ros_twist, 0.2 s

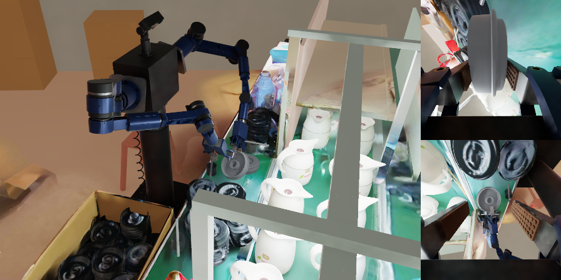R 414 -225 318, 0 57 -82, -100 -1 0, 67. L 418 3 159, 12 -78 -61, 37 61 -71, 42. Base. Camera 824 -1440 1283, -29 77 -56, 94 35 0

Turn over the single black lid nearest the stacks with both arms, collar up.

right_twist: {linear: {x: 0.000, y: 0.000, z: 0.000}, angular: {x: 0.00, y: 0.00, z: 0.00}}
right_gripper: {position: 0.070}
left_twist: {linear: {x: -0.024, y: -0.029, z: -0.090}, angular: {x: -0.27, y: 0.48, z: 0.39}}
left_gripper: {position: 0.000}
cmd_vel: {linear: {x: 0.000, y: 0.000}, angular: {z: 0.00}}
